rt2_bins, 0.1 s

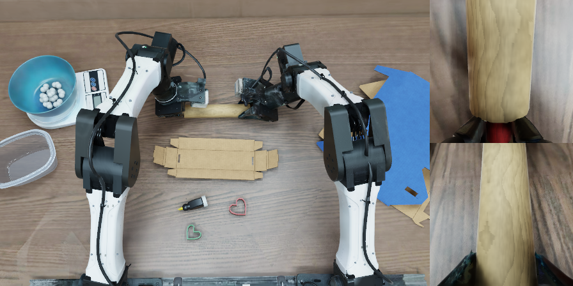R 452 -51 21, -1 72 -69, 100 0 -1, 36. L 454 119 23, -2 -21 -98, -100 -2 2, 16. Camera 26 22 900, 36 0 -93, -2 -100 -1

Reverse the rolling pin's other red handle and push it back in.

0 128 128 128 128 128 128 182 129 130 129 129 127 130 144
